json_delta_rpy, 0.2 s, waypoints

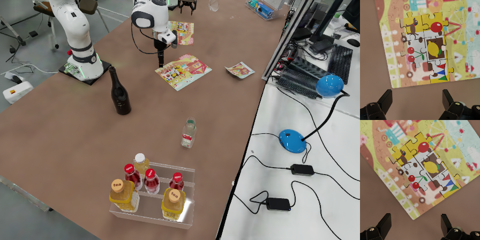R 360 -302 84, -1 1 -100, 52 -85 -2, 80. L 247 317 83, 1 0 -100, -96 -27 -1, 80. Camera 851 -1140 873, -20 53 -82, 90 44 6

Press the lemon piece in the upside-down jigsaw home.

{"right": {"position": {"x": 1.6, "y": -0.5, "z": -1.8}, "rotation": {"roll": -0.3, "pitch": 0.0, "yaw": -0.2}}, "left": {"position": {"x": 0.8, "y": -0.5, "z": -1.3}, "rotation": {"roll": 0.0, "pitch": 0.3, "yaw": -0.2}}}
